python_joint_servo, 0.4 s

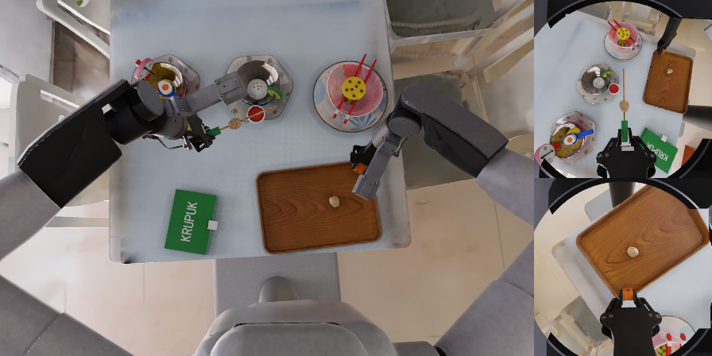R joints 82 52 -108 -88 3 -25 70, 364 -219 54, -21 15 -97, 52 85 2, 22. L joints -107 50 116 -102 -64 51 -36, 435 142 191, 11 -29 -95, -94 -34 0, 15. Camera 201 25 1012, 15 -1 -99, -6 -100 0
right.servo_j([1.437, 0.899, -1.881, -1.532, 0.049, -0.441, 1.217])
right.gripper.move(0.022)
left.servo_j([-1.873, 0.880, 2.021, -1.779, -1.122, 0.886, -0.627])
left.gripper.move(0.015)

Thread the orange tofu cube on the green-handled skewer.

right.servo_j([1.568, 0.893, -1.833, -1.662, 0.158, -0.105, 1.100])
right.gripper.move(0.000)
left.gripper.move(0.000)
